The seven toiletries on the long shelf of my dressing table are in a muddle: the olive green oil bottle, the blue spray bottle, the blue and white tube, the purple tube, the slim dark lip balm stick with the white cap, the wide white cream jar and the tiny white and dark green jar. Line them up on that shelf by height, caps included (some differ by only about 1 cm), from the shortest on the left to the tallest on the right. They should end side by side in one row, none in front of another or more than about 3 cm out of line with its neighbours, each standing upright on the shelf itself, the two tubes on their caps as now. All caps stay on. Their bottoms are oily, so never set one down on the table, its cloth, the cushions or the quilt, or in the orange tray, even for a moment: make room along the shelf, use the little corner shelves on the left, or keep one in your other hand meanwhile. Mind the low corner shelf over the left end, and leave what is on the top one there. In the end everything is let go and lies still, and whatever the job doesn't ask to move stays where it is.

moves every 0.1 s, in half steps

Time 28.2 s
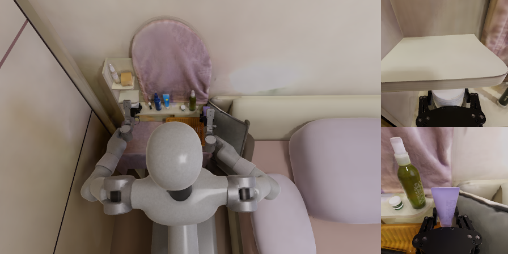C560 R529770435497527596600500504034e591744317 L411777453497526597600500503062e395741315

L502500500500500500488
L502500500500500500488
L502486500
L502474500
L498476502
L496488502
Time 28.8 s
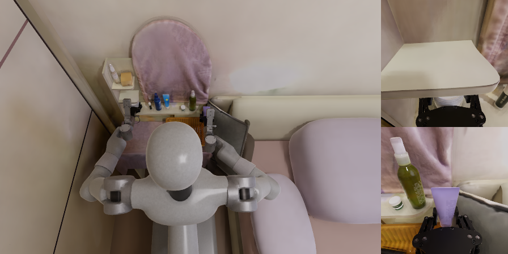C560 R529770435497527596600500504034e591744317 L412775453498526596600500503062e395741314

L496496502
L498496502
L498496502
L498496500
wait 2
